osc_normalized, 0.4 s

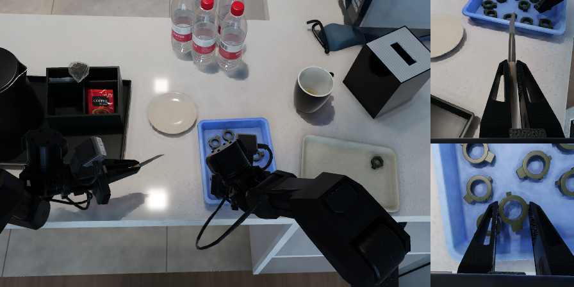R 374 -118 34, 54 1 -84, -5 -100 -4, 28. L 380 97 91, 33 -89 -31, -94 -34 0, 9. Camera 11 6 885, 47 -9 -88, -4 -100 8

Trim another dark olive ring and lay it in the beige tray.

[0.053, 0.056, 0.252, 0.668, 0.088, 0.278, 1.00, -0.002, -0.072, -0.002, 0.000, 0.000, 0.000, 1.00]
